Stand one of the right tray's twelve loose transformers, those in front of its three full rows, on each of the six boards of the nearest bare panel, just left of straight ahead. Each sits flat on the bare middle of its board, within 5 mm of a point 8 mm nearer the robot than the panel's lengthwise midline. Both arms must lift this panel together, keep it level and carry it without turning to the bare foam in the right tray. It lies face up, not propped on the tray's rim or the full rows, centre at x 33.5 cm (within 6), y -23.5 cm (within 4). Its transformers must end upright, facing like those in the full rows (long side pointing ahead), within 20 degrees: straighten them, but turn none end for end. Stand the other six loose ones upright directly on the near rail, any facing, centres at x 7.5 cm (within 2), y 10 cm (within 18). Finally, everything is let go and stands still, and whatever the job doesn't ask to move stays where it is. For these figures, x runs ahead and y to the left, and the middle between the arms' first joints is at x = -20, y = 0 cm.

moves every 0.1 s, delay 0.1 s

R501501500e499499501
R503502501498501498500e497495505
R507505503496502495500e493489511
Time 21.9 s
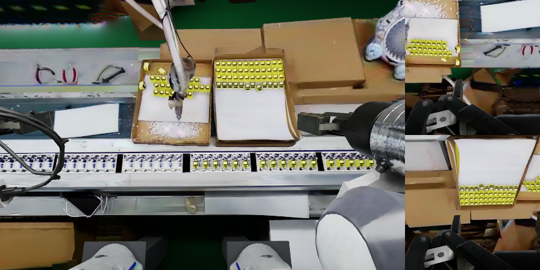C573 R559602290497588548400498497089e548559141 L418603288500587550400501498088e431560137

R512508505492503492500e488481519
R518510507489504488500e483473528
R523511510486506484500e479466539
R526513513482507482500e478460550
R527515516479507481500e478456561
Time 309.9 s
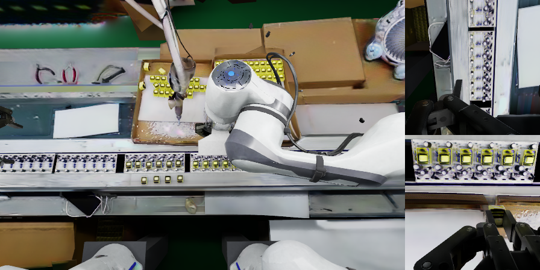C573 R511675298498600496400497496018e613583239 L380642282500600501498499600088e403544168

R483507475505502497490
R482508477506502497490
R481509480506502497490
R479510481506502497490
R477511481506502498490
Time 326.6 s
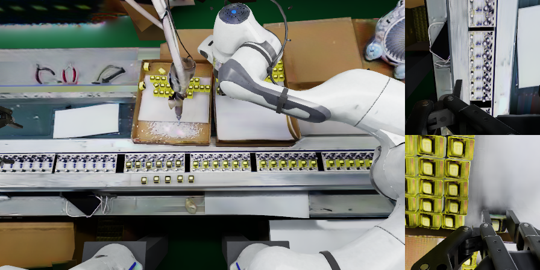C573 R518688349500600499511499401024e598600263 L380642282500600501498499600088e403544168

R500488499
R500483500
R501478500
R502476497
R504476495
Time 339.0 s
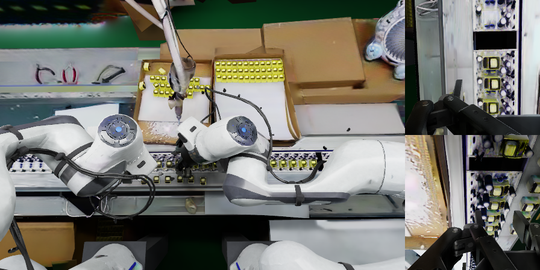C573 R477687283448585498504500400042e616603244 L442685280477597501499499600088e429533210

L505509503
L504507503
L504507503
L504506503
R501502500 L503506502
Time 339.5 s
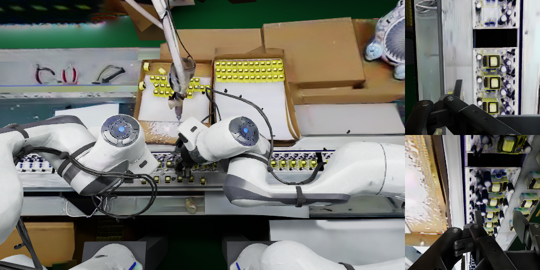C573 R476686282446584497504499400042e617605243 L442686280477597500498499600088e430533211

R501502500 L502505502
L500503501
hold
hold
L500498499
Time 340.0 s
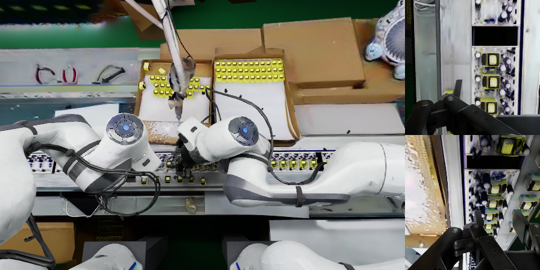C573 R477686282447585497504499400042e617605243 L443688281476597500496500600088e433534214

L500498499
L500498499
L500498499
L500498499
L500498499
L500498499
R500501501501500500530 L500499499500501500484
R499502501501500500530 L500499499500501500484
R499504501501500500528 L499501500500501500485
R499506502501500500515 L498503500
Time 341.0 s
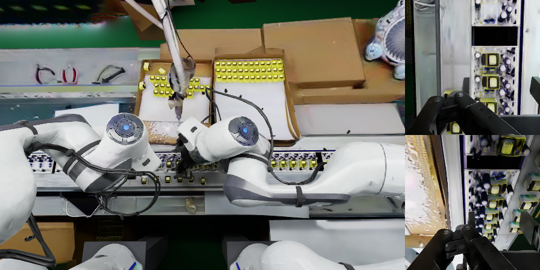C573 R477686282447585497504499400063e617605243 L443688281476597500496500600072e433534214

R499509502 L498506500
R499511502 L497509500
R499515502 L496513500
R498518503 L496518499
R497519504e495503510 L495521499
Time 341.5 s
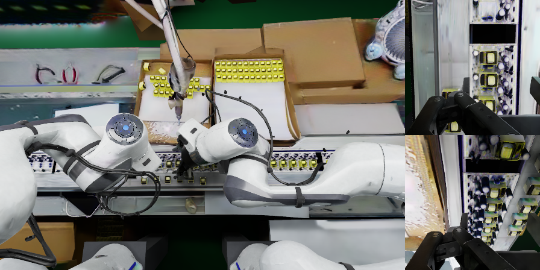C573 R477688281448585497505499400072e617605243 L444688282477597501497499600072e433534215

R496518505e494503511 L494522498
R495515506 L493520499
R496514507 L493518500
R497513507 L493517501
R497511507501503502500 L493514501
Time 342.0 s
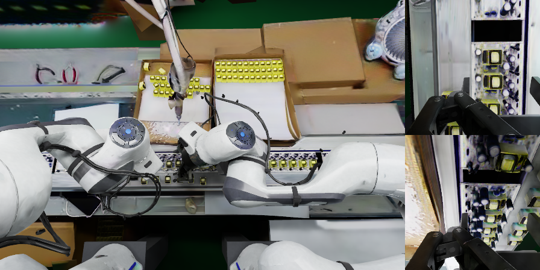C573 R477693281448585496505499400072e616606245 L444693281477597500497499600072e437535219

R497510506501503502500 L493513502
R496510506500503502500 L493513503
R496509506500503501500e495500509 L493512503
R496508506e494499509 L493511503
R496507506 L493510503
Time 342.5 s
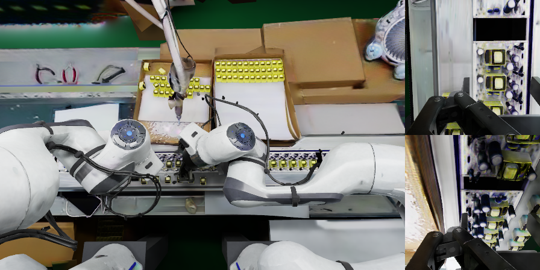C573 R477695281448585497505499400072e616607245 L444695280478597500497499600072e438536221

R496506506 L493508504
R497505506500503501500 L493507504
R497505506500503501500 L493507504
R498505504 L493507504
R499503503 L494507504
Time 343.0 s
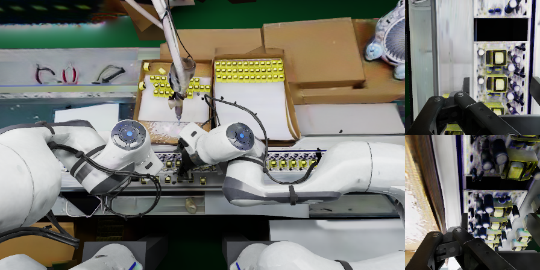C573 R476696282447585497504499400072e615607246 L443696280477597500497500600072e439536223

R500502501 L495505503
L497503502
R502500500
R502499500
R502500500 L501498500
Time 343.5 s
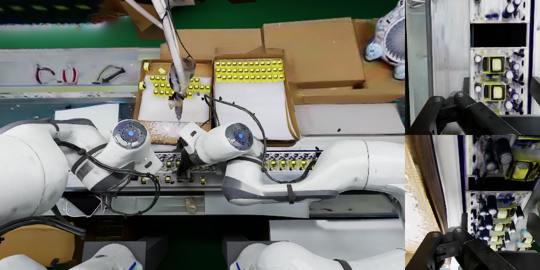C573 R476697283447584498503499400072e614607247 L442697281475597500497500600072e440537225

R502500500 L501498499
R502500500 L501498499
R502500500 L501498499
R502500500 L501498499
R502500500 L501498499
R502500500 L501498499
R502499499 L501498499
L501498499
L501498499
L501498499
R500499498 L501498499
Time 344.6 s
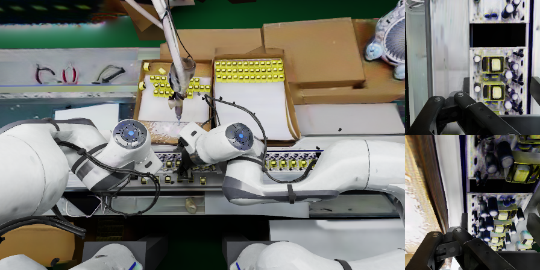C573 R476697283447585498503499400072e614607247 L442697281475597500497500600072e440537225

R500499498 L501498499
R500499498500500500460 L501498499500500500460
R500499498500500500460 L500499499500500500460
R500499498500500500460 L500499498500500500460
R501499498500500500460 L501498497500500500460
R501499499500500500460 L500499498500500500460
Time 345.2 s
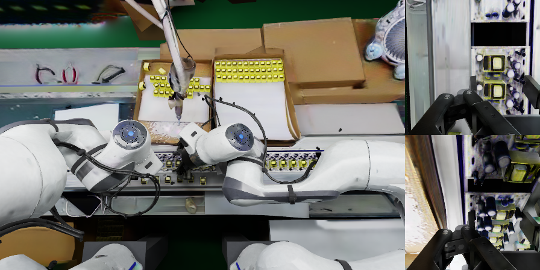C573 R476697282447585498503499400058e614606247 L442697281476597500497499600058e440537224

R501499499500500500460 L500499498500500500460
L500499498
L500499498
L500499498
L500499498
L500499498
L500499498
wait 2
